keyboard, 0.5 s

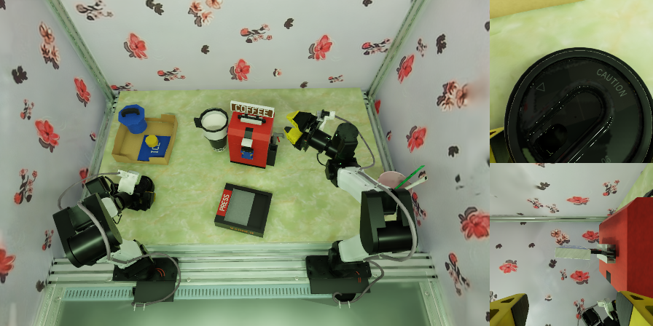R 131 721 547, -80 -1 60, 0 100 2, 60. L -396 973 428, 17 75 64, 97 0 -26, 93. Camera 985, -1 87 49, 100 1 0

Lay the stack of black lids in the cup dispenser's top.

L> d1 f1 w2
